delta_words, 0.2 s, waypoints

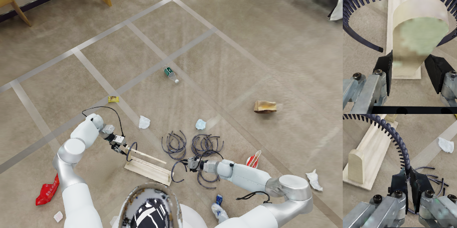R 86 1287 336, -75 59 30, 11 -33 94, 6. L -248 1347 407, 55 76 -35, -37 -16 -92, 38. Camera 1510, 2 89 45, 100 -2 0

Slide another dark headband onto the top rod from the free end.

R left 5 up 20 away 3 tipnear 4 cw 4 tipleft 16 close 6 L down 1 tipaway 0 close 38
